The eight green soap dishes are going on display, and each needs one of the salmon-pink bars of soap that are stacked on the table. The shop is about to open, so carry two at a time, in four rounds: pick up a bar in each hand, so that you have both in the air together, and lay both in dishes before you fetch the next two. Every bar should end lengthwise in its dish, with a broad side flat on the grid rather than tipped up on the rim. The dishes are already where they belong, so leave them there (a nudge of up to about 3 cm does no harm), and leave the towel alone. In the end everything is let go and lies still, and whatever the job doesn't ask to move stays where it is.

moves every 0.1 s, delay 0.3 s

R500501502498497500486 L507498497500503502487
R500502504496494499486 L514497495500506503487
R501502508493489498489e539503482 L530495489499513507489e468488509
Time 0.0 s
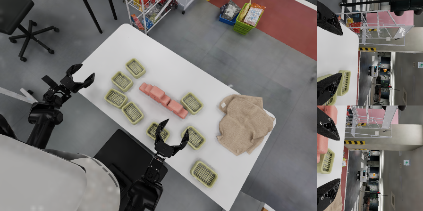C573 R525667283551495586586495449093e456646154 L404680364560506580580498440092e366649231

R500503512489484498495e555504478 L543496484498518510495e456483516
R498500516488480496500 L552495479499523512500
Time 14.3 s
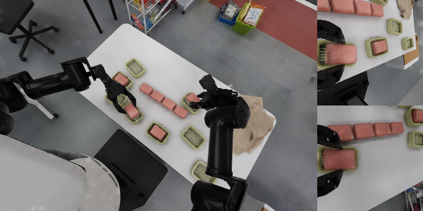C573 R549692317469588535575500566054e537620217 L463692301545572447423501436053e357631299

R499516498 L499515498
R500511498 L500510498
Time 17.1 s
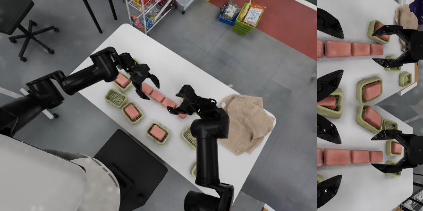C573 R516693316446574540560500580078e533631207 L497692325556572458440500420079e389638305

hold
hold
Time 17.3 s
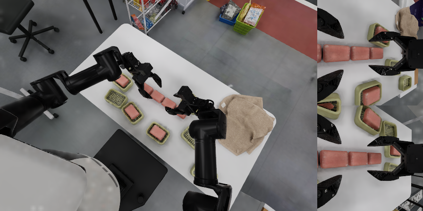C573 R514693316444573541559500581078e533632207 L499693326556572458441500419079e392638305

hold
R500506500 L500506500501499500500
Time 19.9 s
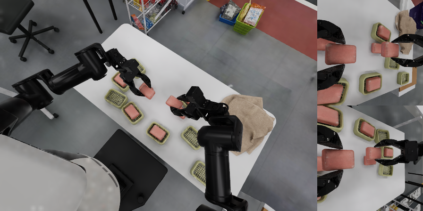C573 R521674305445572542561500579054e541627195 L483684325558572461444499417053e375636303

R535508447501505500490 L445500498501497500490
R533524450500505500490 L444506498500497501490
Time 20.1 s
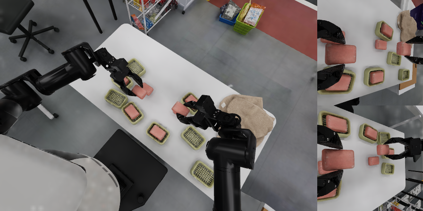C573 R528670295447572544564500577054e544625184 L472682325558572461445499416053e364634301

R531534454499505500490e491498463 L445510499500497501490
R521541467499504501490e489506479 L454515499
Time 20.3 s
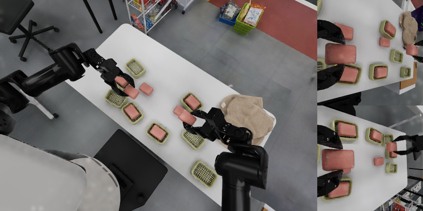C573 R535670284448572546567500575054e544623173 L461682324559572463447500415053e354631297

R514541479 L463519499
R506530490 L479517500
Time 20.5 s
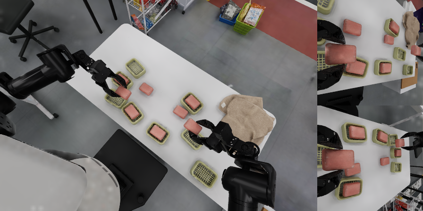C573 R542675275450572548569499573054e544621164 L450683324560572464448500414053e346627293

R503520496 L490514501500498500490
R500508501 L498506500
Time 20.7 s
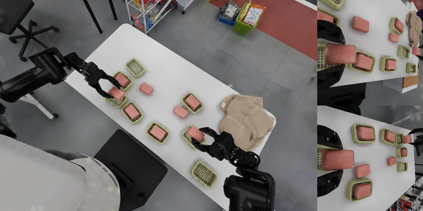C573 R546683269451572549570500571054e542622160 L442686324560572465449500414053e341625289

R500503501 L499502499
hold
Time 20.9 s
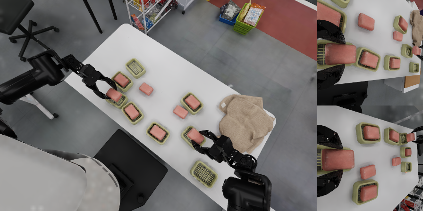C573 R547689267451572549571500571054e540624160 L438690324560572465450500414053e339625286

hold
hold
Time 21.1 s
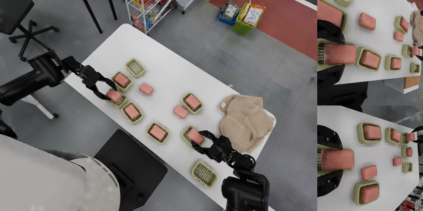C573 R547691267451572549571501571054e540625161 L437691323560572465450500413053e339625286

R501505500500501500490 L500505501
R502510500 L499510501
R501516499500502500490 L499517500
R500519499 L500519500
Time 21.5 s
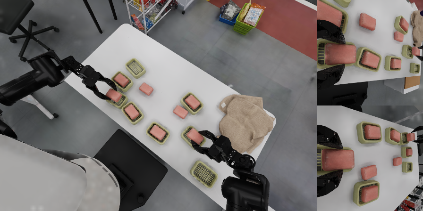C573 R547691267451572549571500571054e540625161 L438691324560572466450500413053e339625286

R499517498 L500517499
R499514499 L500513499
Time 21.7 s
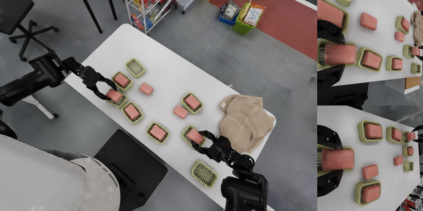C573 R547693267452572550572500570054e539626161 L437693324560572466450500413053e340626285

R500508501 L500509500
R500505501 L500505500
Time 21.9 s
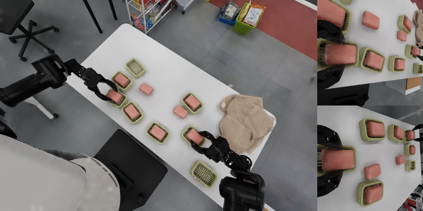C573 R547697267452572550572500569054e539627161 L437697324560572466450500413053e341627285

R501501501500500500514 L501502500500500500514
R501501500500500500513 L501501500500500500514
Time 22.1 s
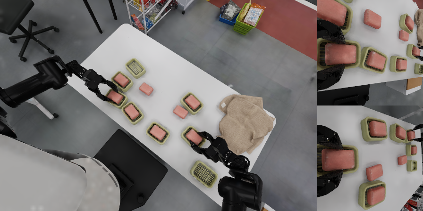C573 R547700267452572550572500569054e538628162 L437699324560572466451500413053e341628285

R500500500500500500511 L501501500500500500511
R500500500500500500505 L500501499500500500505
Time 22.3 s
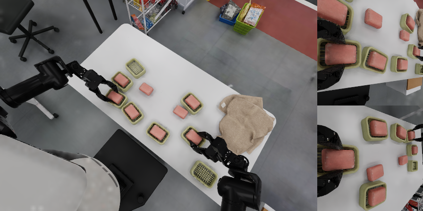C573 R547700267452572550572500569054e538628162 L437700324560572466451500413054e342628285

hold
hold
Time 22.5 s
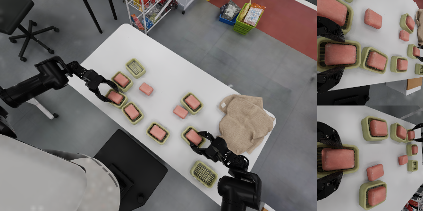C573 R547700267452572550572500569063e538628163 L437700324560572466451500413063e342628285

hold
hold
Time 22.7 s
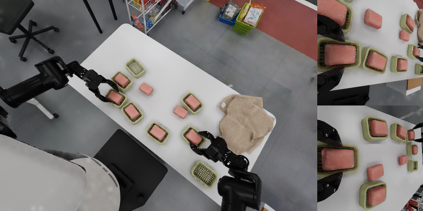C573 R547700267452572550572500569065e538628163 L437700324560572466451500413065e342628285

R500492500 L500492500
R500484500 L500483500
R497478509501510500527 L511478506500490499527
R493478518502519500527 L522478510501480498527
R486484523503523500521 L530484508501474497521
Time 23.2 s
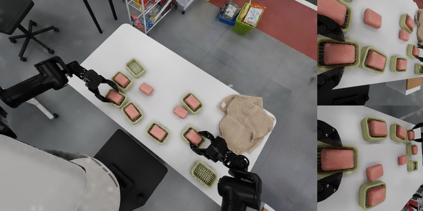C573 R547699267452572550572500569066e538627162 L437699324561572466451500413066e341628285

R486490525504525500508 L533489509501472496508
R484494526504526501500 L535493508500472495500
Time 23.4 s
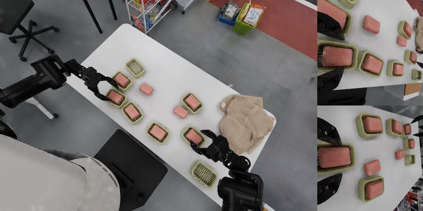C573 R547694270458572555580500561078e538626159 L440695326564572473460500408078e340628283

R484496526504526501500 L536494508500472496500
R484496528504526501500 L537495508500472496500
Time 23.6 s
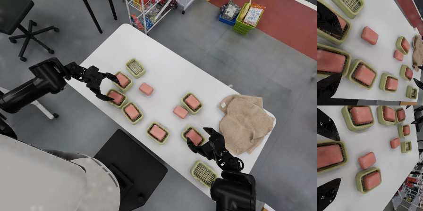C573 R546692275470571564590498545092e535628156 L446692329569571487480502402092e341631278

R485497528504527502500 L538495507501472495500
R485498529505527502500 L538497507500472495500
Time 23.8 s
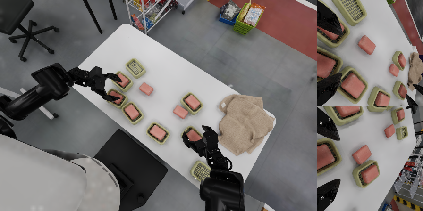C573 R544692280484570570597497526093e530633156 L452692331572569503502503400093e345638272

R485500528504527501500 L539498506500472495500
R485502527504527501500 L540499507500472495500
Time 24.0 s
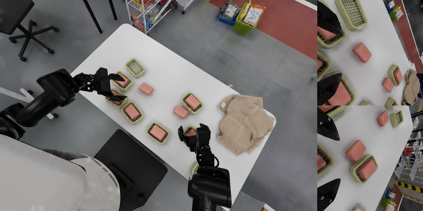C573 R542692286499568573600496505093e521641159 L459692334571568520524504403093e353645267

R482502528504527502500 L540501505499473494500
R483506523503523502500 L535503504499477495500e553507475
